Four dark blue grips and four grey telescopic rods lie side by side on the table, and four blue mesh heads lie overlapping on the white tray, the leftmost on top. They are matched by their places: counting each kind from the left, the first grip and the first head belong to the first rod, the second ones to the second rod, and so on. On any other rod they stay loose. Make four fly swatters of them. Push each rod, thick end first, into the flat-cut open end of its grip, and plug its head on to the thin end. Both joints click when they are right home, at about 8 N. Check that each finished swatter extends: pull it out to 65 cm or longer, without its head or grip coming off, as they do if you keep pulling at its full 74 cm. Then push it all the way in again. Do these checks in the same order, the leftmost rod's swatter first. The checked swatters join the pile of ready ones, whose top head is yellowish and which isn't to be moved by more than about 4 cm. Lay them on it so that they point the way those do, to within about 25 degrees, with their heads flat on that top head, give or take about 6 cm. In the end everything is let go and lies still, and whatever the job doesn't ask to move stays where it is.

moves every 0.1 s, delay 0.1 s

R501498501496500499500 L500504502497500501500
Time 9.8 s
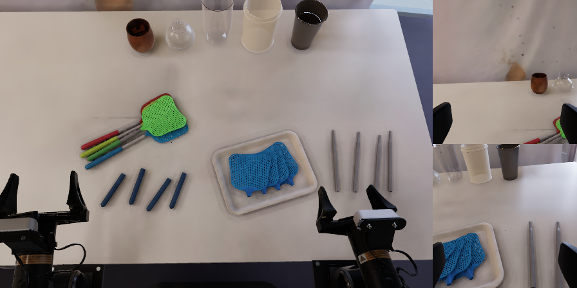C568 R568676297491531595599511506100 L422656300492501600599509508100

R501496502492501499500 L500509504493500502500
R503490507482502497489 L500521509484501504490
R505485512474503495489 L501531512476501506490
R506486523467503494484 L503538512470503507486
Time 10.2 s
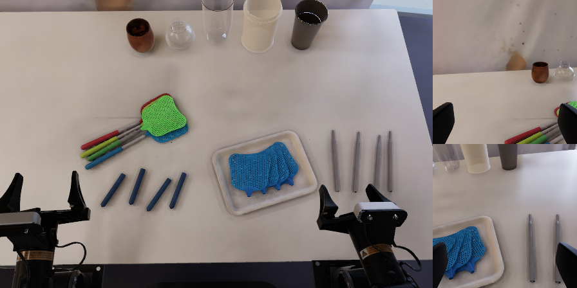C568 R568674298492547588599511503090 L421663302491516598599513507091

R507490530463503494490 L505543511468505508491
R508501540461502495485 L508546508466508508486
R509510545460502496490 L510546506466510507490
R510524549460501497486 L513546502466512506486
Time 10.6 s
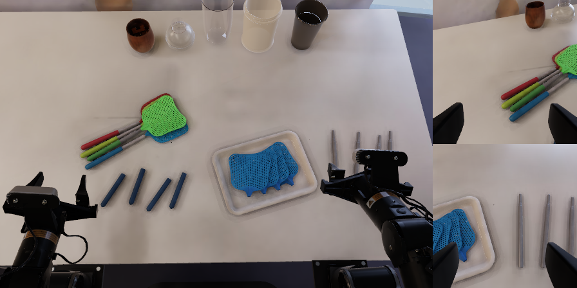C568 R571672310499580561600504497071 L423679304494552586597522493074

R511534550460501498490 L515546499467513503490
R513547547461501500486 L519545496467515500486
R514557544461501501490 L521544493468516498490
R513561535465501502488 L522540491470516497487
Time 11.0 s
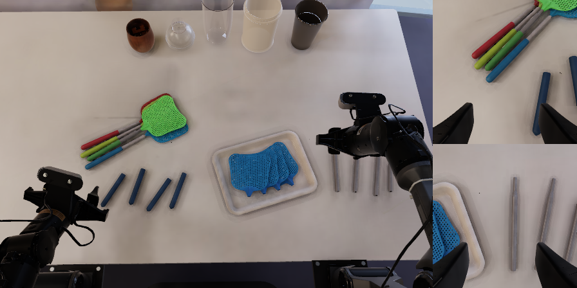C568 R574685327501598519600500494053 L429694302505580559594517470056

R513563527468501502492 L522538490472516496491
R510550516476500502494 L518528492479512496493
R507537508482500502500 L514519494486509496500
R504518502490500501500 L509509497492504497500
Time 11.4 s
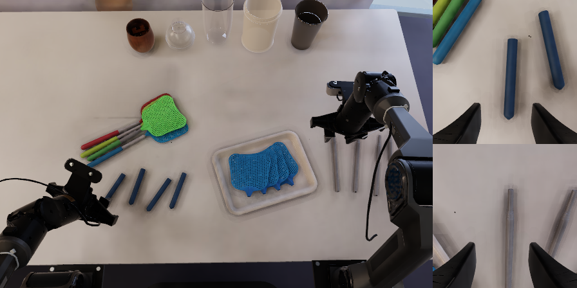C568 R577703336500600490600499494044 L434705298515593534588503453046

R502507500495500501500 L505503500496502498500
R502502499 L503500501
R502501499 L503499501
R502501498 L503499500
